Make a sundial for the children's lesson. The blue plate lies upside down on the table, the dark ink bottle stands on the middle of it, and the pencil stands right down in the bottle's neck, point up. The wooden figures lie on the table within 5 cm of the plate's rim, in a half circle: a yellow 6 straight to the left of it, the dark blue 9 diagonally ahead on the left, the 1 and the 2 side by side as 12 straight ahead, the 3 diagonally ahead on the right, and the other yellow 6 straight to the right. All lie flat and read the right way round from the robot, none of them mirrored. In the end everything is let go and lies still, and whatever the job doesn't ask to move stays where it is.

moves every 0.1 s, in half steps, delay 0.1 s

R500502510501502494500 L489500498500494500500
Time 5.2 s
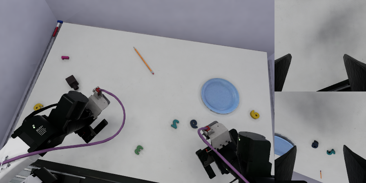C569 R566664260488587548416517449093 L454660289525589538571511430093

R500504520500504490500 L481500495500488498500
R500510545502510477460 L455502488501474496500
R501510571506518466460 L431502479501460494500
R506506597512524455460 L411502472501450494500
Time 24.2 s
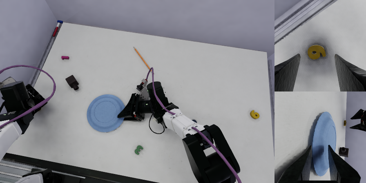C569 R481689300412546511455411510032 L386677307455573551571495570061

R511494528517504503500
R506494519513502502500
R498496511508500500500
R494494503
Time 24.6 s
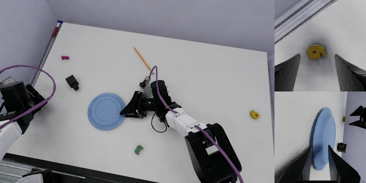C569 R483689304411544516456410505032 L386677307455573551571495570061

R494496501
R494496501
R494496501
R502494500 L498512498
R508494499 L498524498
R524492496 L496540501
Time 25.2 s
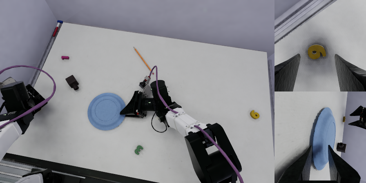C569 R483689304411544516456410504032 L386678307455573551571495570061

R538490495 L495546505
R548472493 L494536511
R553452490 L490520514508498500500
R556430485506494491500 L489500518511498502500
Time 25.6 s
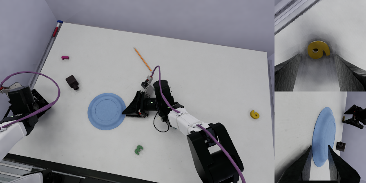C569 R486689304411542516457410502032 L387686305456576548572497570061

R553410480514486487500 L490500512506498501500
R552410476525476481540 L494498509
R552412476533470480540 L493498507
R554424482541464478540 L493498507
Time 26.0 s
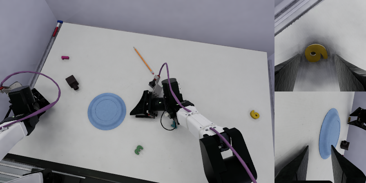C569 R495687303415550516449414500044 L386686306456574551572495570061

R561446476540464474514 L493498507
R564458472538462473508 L495498505
R566458473539462472500 L497498505
R566458473541464472500 L496498503
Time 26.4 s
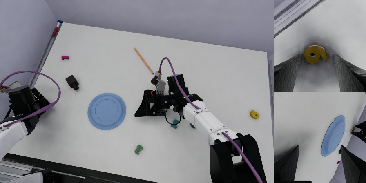C569 R504683301421560512439425474083 L386686307456574551572494570061

R569460477541464472500 L496498503
R567460479543464471500
R565460479541464472500
R565460477542464474500
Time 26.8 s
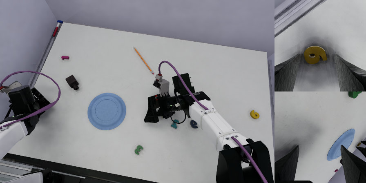C569 R513684298430571511434442451083 L386686307456573552572494570061

R563462476542464474500
R564466472540464474500
R562466474540466474500
R563468478540466474500
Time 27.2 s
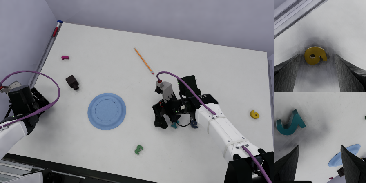C569 R523685295440579514437464431083 L386686307456573552571494570061

R561468480542466474500
R560468485542466474500
R559470487542466476500
R542468496537474483500
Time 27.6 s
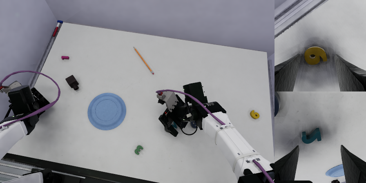C569 R532686290451585517446485417083 L386686307456573551571494570061

R531468502532480488500
R512468508524488496500
R500472508517492503500
R493476507511496506500
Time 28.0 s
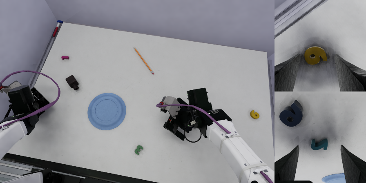C569 R538687289457588522454500411083 L386686307456573551571494570061

R491480504510498508500
R491482504508500509500
R490486500506502509500
R488490502506502509500
